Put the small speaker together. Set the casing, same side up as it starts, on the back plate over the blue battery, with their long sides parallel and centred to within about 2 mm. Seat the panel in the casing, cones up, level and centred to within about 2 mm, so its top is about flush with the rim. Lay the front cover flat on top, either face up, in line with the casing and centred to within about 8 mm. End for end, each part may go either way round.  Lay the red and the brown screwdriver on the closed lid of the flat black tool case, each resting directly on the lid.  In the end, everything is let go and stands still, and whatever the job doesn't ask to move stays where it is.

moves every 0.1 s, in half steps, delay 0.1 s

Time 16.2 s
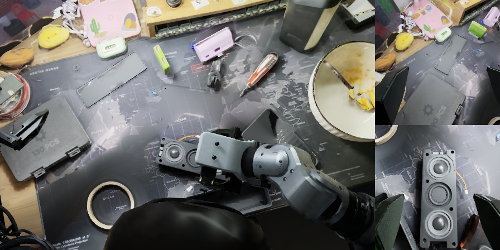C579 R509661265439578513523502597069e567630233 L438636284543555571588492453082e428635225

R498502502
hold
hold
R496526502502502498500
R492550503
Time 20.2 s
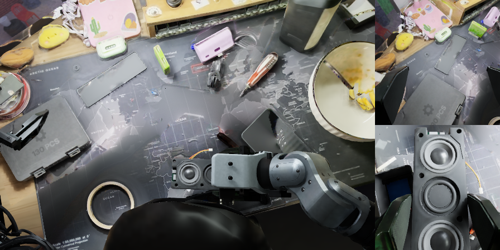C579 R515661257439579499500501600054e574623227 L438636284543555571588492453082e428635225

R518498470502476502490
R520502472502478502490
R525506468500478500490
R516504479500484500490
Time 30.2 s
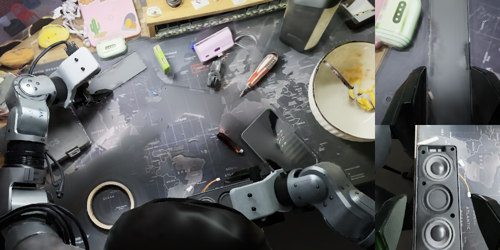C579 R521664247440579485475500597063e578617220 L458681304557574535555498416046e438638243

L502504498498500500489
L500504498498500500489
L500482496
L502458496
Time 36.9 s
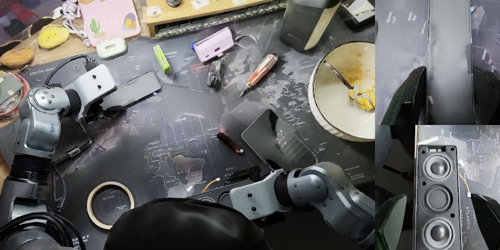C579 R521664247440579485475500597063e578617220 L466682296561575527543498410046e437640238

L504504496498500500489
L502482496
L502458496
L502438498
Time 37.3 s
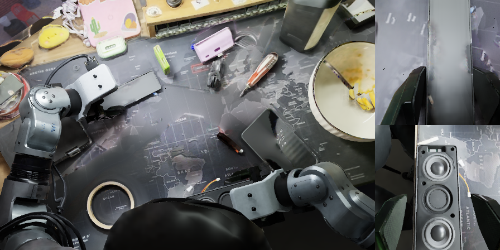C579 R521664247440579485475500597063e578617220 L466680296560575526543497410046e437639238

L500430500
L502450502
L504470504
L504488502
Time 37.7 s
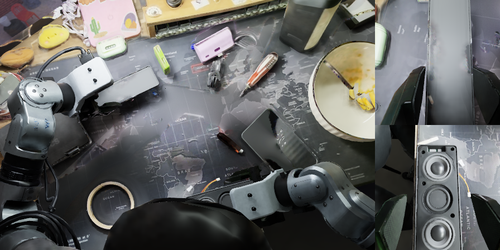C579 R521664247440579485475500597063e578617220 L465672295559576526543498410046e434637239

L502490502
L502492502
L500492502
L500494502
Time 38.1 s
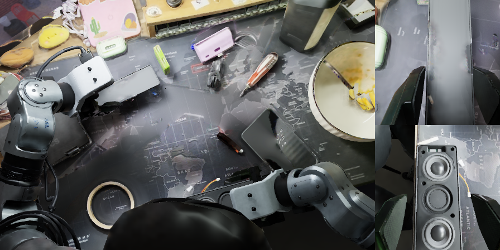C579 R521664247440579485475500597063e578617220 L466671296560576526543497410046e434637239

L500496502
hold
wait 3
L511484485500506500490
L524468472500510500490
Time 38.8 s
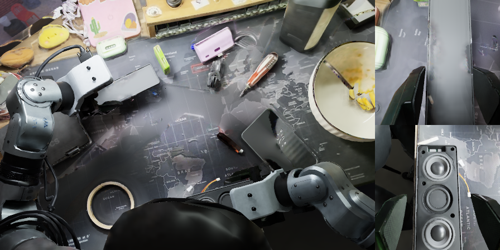C579 R521664247440579485475500597063e578617220 L466670296560575526542497409046e434637239

L538466453500514500490
L545474442498514498490
L549488436498516498490
L551498436500516500490
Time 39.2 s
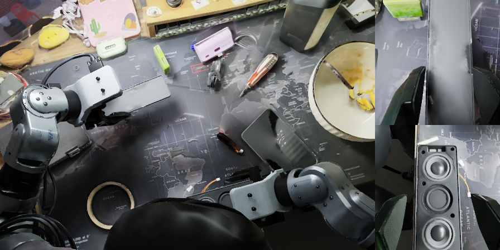C579 R521664247440579485475500597063e578617220 L472665288562575522535498406046e433637237

L551522437498516500490
L547540442498516500490
L533556457500514502490
L524562470502512504490
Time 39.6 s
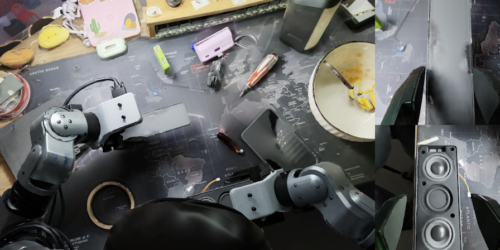C579 R521664247440579485475500597063e578617220 L480668277565574514526495403046e434639232

L513560485502508502490
L505556492
L500546496
L500538496
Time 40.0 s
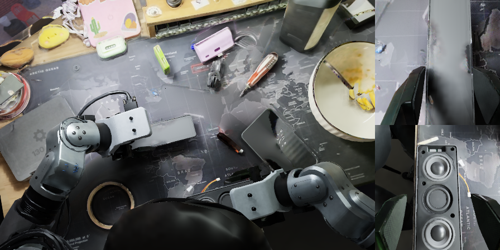C579 R521664247440579485475500597063e578617220 L482677275566574512522497402046e435641229

L499524494
L501516494
L501510494498500502514
L501508494498500502512
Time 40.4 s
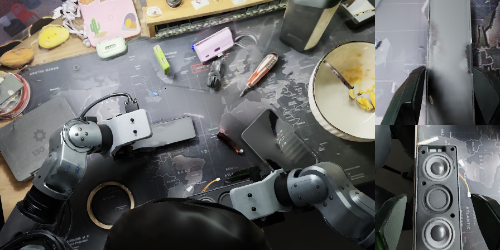C579 R521664247440579485475500597063e578617220 L482680275566574512522497402048e436642228

L501508494498500502508
L502506496
L500506496
L500504496
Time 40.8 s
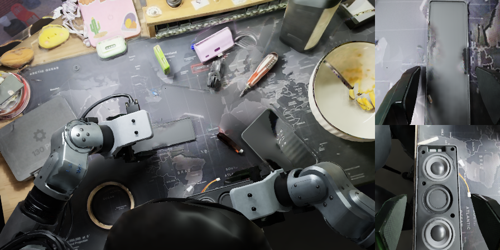C579 R521664247440579485475500597063e578617220 L482680275565575512522496402057e436642228

L500486498
L500468498
L500450500
L500440502
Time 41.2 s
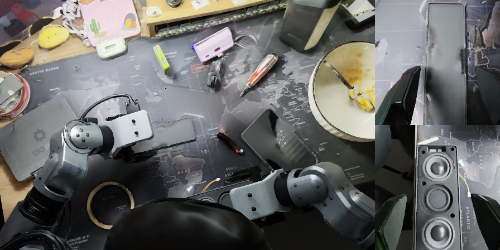C579 R521664247440579485475500597063e578617220 L482678275564576512522497402057e435641228

L500440500
L500444498
L500464498
L500482498
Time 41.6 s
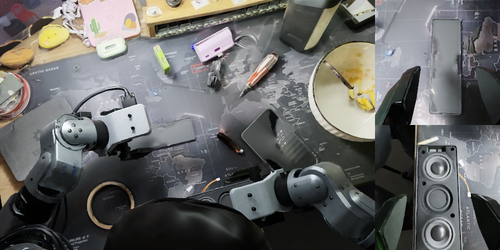C579 R521664247440579485475500597063e578617220 L482668275564576513522498402057e434640231

L500494498
L500496500
hold
hold
hold
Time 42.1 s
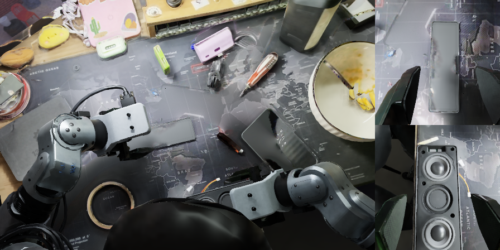C579 R521664247440579485475500597063e578617220 L482667275564576512522497403057e434639232

hold
hold
hold
R522488502 L522498498502514504470
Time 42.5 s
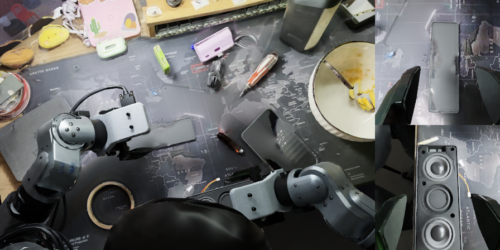C579 R521664247440579485475500597063e578616219 L482667275565575512522497402057e434639233

R543474506 L542494496502528506470
R561468511 L559496491501540510483
R567468514 L563502485497544512500
R574478516 L565504486499544514500
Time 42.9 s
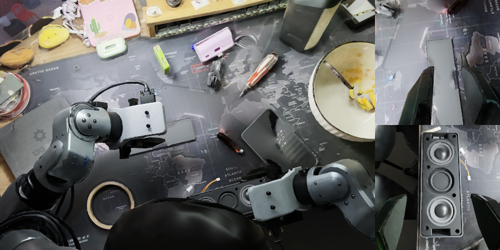C579 R531660248441579484475501597063e580610217 L491664275564577501501500400028e437637242

R576484520 L565506484499544514500
R576488520 L563504487499544514500
R578490518 L563504487501546514500
R551494512 L563504489501546512500
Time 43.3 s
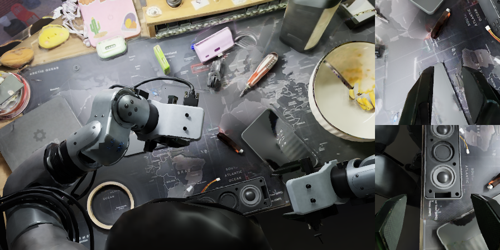C579 R542658250440579484474500597063e581605215 L501663273558580486477500403028e443635253

R527496508 L563504491501544512500e555466558
R508498503 L540504497501530510500e535470539
R504498502 L535504491499526508500
L537504491499526506500
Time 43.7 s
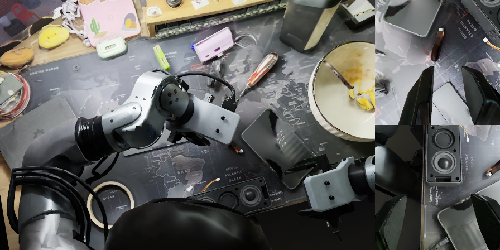C579 R547658251440579484474499596063e581605215 L510663273548584476456499410028e452630262

L542498494502528506500
R502498504 L526500500502518506500
L518508500502514504500e517478515
L514512503502510502500e511480513
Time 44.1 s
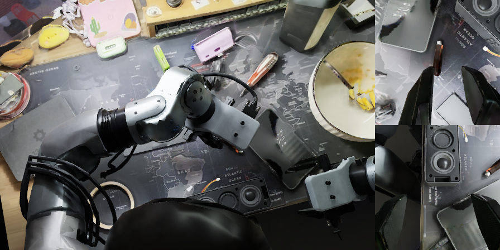C579 R547657251440578485475499597063e581605214 L516663272541586470443498418028e458627265

L514514499500510500500
L514512497500508500500
L516508501502508500500
Re501488506 L514506503504508500500
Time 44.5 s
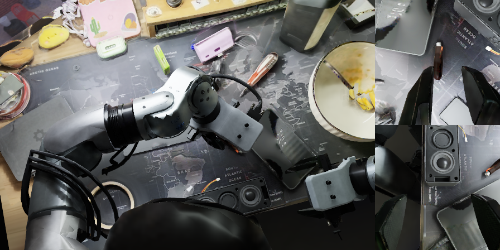C579 R547657251440578485475499597063e581605215 L517666271538586467440496420028e459626266

Re501488506 L514506505504506500500
L512506505504506500500
R498502496 L511502507
L507498507e503488508
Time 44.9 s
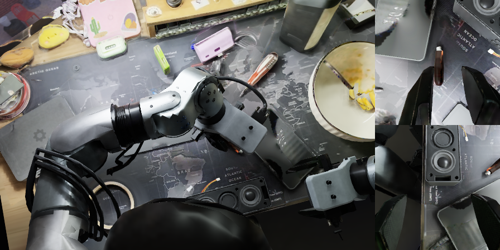C579 R547657251440579484475500597063e581604215 L518667271537586465437495422028e461626266

L506494505e501488506
L504496502
L506496499
L506496501
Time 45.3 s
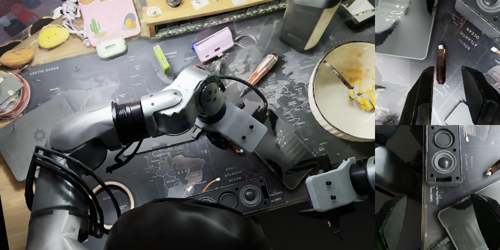C579 R547657251440578484475500597063e581604215 L518668271537587466437496422028e461625267

L504496502
L504496502
hold
hold
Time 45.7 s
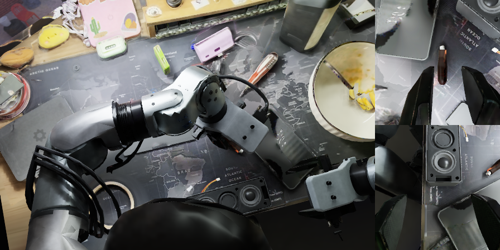C579 R547657251440578485475500597063e581604215 L519667272537587467437497422028e462625267

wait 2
L500524504
L499548506500498500500
L495564506
L493566507
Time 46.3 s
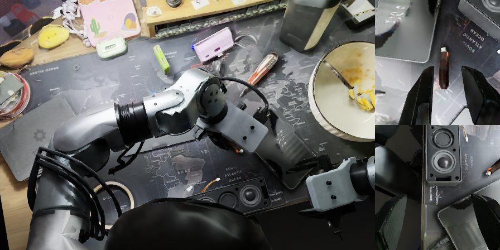C579 R547657251440578485475500597063e581604215 L520671271538586466437497422028e462626266

L495554506
L494544504
L494526502502500502472
L494516502502500502472
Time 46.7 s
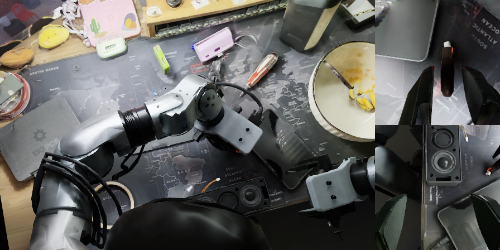C579 R547657251440578485475500597063e581604215 L519679272538586466438497422021e463629264

L496508500502500502485
L494508501500498502488
L494508501500498504488
L494508501500498502488
L494484501
L496460500
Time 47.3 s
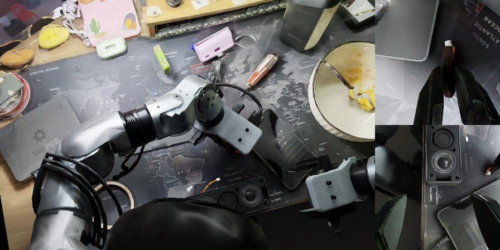C579 R547657251440578485475500597063e581604215 L519680272538586466437498422013e463629264

L498438498
L504426498
L504448496
L504472496
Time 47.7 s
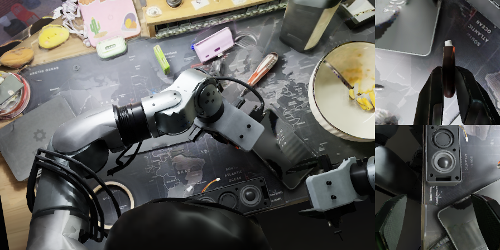C579 R547657251440578485475500597063e581604215 L518671273537587469438498421012e461627266

L502490498
L502492500
L502492500
L502492500
L502494500
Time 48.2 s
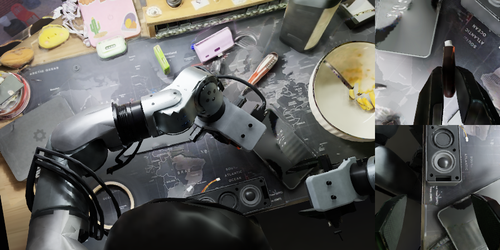C579 R547657251440578485475500597063e581604215 L519670273538587468438498421012e461626266

hold
hold
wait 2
L474500500500490502490
L450498500500480502490
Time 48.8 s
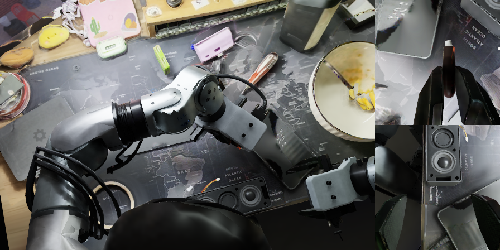C579 R547657251440578485475500597063e581604215 L518669273538587468439498421012e460626266

L430498498500470500490
L429496492500470498490
L427496494500468498490
L429494494502470496490
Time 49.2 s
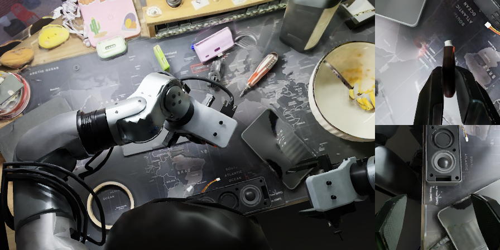C579 R547657251440578485475500597063e581604215 L506669273542587474453496412012e448626262

L427494496502468498490
L425494496502468498490
L428494498502468498490
L426494498502466498490
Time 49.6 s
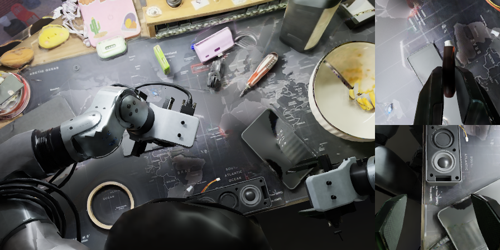C579 R547657251440578485475500597063e581604215 L492669272546587483472496404012e436625254

L428494498502468498490
L426494500502466498490
L428492502502468496490
L426492504504468496490e464476433
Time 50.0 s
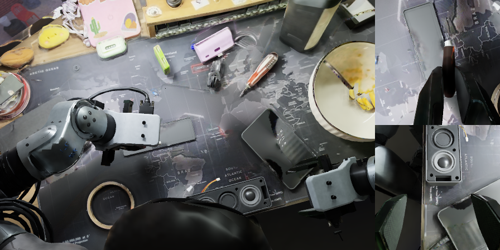C579 R547657251440578485475500597063e581604215 L478669271548587493493496400012e426621243

L424490506506468498490e470474434
L423488513508466497490
L417486515506466499490
L419490513506466499490
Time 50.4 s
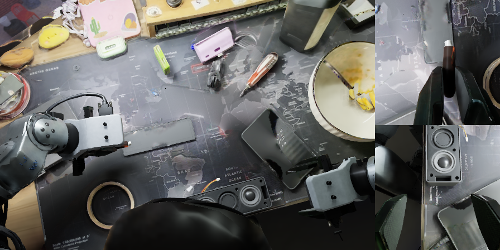C579 R547657251440578485475500597063e581604215 L464668269549587502513495401012e420617231

L417490511506466499490
L417492511506466501490
L415490511506466501490
L412492507502466502490
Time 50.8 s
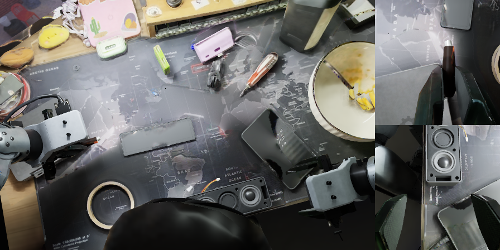C579 R547657251440578485475500597063e581604215 L451668270548586514533497406012e418613222

L414504503502468502490
L420514501500470504490
L444532497498482504490
L467542493497492506490
